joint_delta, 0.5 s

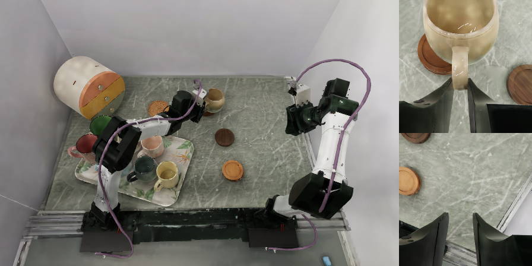R joints -23 80 87 -74 -26 -44, 276 -365 246, 50 27 -82, 45 -89 -2, 32. L joints -37 119 76 18 6 3, 454 -48 105, 67 -62 -40, -68 -74 1, 16. Camera -177 5 958, 51 -4 -86, -2 -100 4

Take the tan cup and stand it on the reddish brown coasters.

R500500500502500500499 L558539477603552508484
